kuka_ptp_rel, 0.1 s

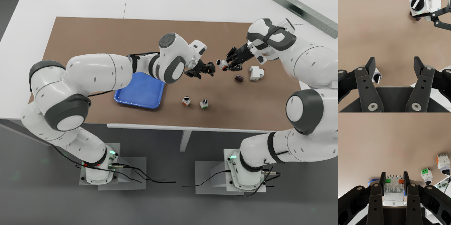R joints 8 -10 -7 -137 40 118 64, 454 -264 138, -5 57 -82, -100 -10 -1, 33. L joints -31 0 -29 -124 -28 155 -31, 357 -152 189, 12 -56 -82, -10 -83 55, 64. Camera -202 12 1022, 39 1 -92, 4 -100 0

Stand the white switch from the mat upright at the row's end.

R: PTP_REL {A1 0.06, A2 -0.63, A3 -0.27, A4 -0.87, A5 0.64, A6 -0.22, A7 -0.26}
R: GRIP(0.1)
L: PTP_REL {A1 -0.15, A2 0.18, A3 -0.05, A4 0.12, A5 -1.56, A6 0.87, A7 0.42}
L: GRIP(63.7)
